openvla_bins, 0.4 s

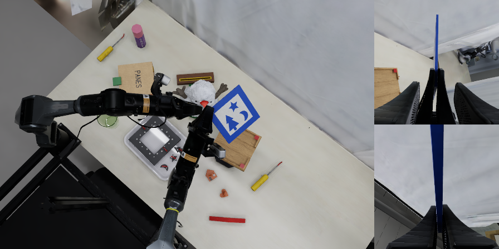R 64 -39 886, 38 -92 -12, -31 -25 92, 4. L 22 -46 869, 94 5 33, 31 24 -92, 37. Camera 1273, 0 -24 -97

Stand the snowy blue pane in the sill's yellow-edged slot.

123 132 128 125 129 125 0 135 120 126 124 129 128 92
